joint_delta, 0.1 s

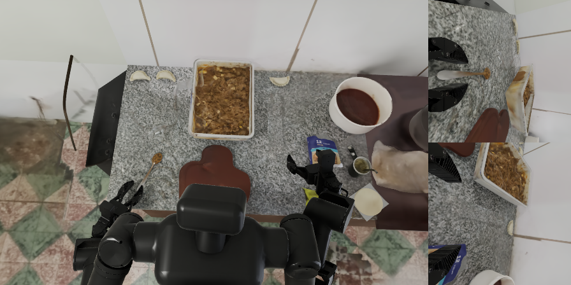R joints 22 -11 -31 -153 1 73 46, 373 -336 204, 78 21 -59, 25 -97 -3, 105. L joints 53 20 18 -103 19 -22 -33, 244 329 48, 85 -39 -34, -42 -91 0, 37. Camera -40 -5 1356, 36 1 -93, 4 -100 1

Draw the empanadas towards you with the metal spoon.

L479497488538492480495499
